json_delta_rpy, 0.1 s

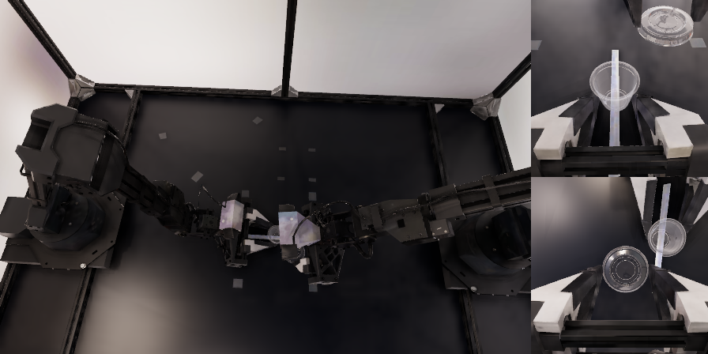R -40 -40 75, -4 45 -89, 100 9 0, 45. L 4 11 14, 0 -90 -43, -100 0 -1, 32. Camera -202 17 782, 42 2 -91, 6 -100 0

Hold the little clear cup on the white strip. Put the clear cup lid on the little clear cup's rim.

{"right": {"position": {"x": 4.9, "y": 4.4, "z": -1.3}, "rotation": {"roll": 0.2, "pitch": 0.0, "yaw": -0.8}, "grip": 0.68}, "left": {"grip": 0.48}}
